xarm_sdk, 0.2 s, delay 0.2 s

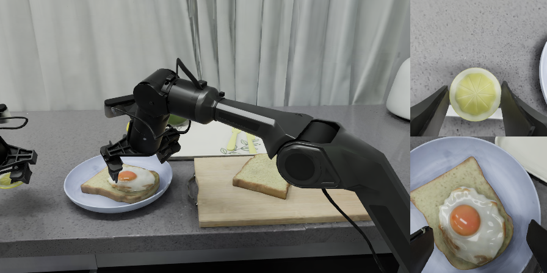R 362 138 65, 42 25 -87, 51 -86 0, 98. L 340 379 62, 53 -1 -85, -1 -100 0, 57. Camera -273 59 426, 90 -8 -43, -9 -100 0
right.set_servo_cartesian([362.2, 137.9, 64.9, -180.0, -29.3, 30.4])
right.set_gripper_position(847)
left.set_servo_cartesian([340.5, 379.0, 62.4, 180.0, -32.2, -0.7])
left.set_gripper_position(487)

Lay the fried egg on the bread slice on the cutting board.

right.set_servo_cartesian([362.1, 146.0, 84.2, -178.2, -32.2, 31.0])
right.set_gripper_position(850)
left.set_servo_cartesian([340.3, 378.8, 62.4, 180.1, -32.2, -0.7])
left.set_gripper_position(475)
